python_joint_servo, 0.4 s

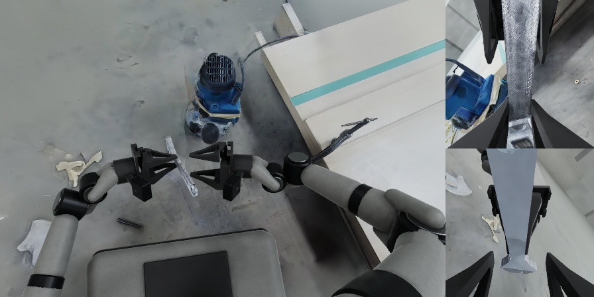R joints -38 54 -72 -91 -12 -49 3, 359 -38 280, 17 97 -16, 71 0 71, 50. L joints 13 32 -10 -108 -11 -46 -56, 380 13 254, 15 -98 -16, -71 1 -71, 20. Camera 182 8 978, 29 -16 -94, -13 -98 13
right.servo_j([-0.663, 0.948, -1.261, -1.585, -0.215, -0.859, 0.049])
right.gripper.move(0.050)
left.servo_j([0.227, 0.562, -0.172, -1.891, -0.187, -0.805, -0.974])
left.gripper.move(0.020)

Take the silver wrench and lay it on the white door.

right.servo_j([-0.599, 0.902, -1.209, -1.626, -0.226, -0.798, 0.001])
right.gripper.move(0.009)
left.gripper.move(0.000)
